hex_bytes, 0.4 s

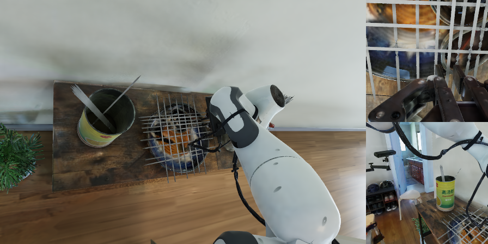R 496 697 237, -3 100 1, -22 -2 98, 19. Camera 769, 47 84 27, 87 -49 0

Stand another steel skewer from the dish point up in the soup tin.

7FF8047FC800800800C95
